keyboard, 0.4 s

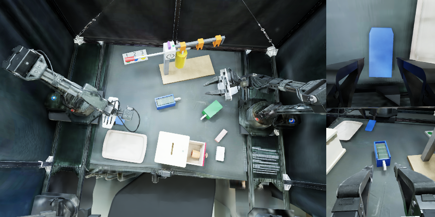R 211 883 348, -96 25 -11, -12 -2 99, 33. L -251 989 233, 2 100 -1, -15 0 -99, 49. Camera 1054, 0 96 27, 100 0 0

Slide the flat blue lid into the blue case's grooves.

L> a2 f8
